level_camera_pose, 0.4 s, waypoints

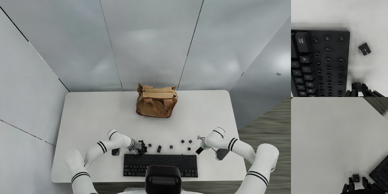R 317 1213 228, 0 100 0, -70 0 -71, 25. L -17 1227 232, 43 90 -1, 2 0 100, 16. Camera 1246, -1 90 43, 100 1 0
R579803307500600500430500429025 L496807308543590499502500600016

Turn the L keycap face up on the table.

R579803307500600500430500429026 L493804308546588510532473591001
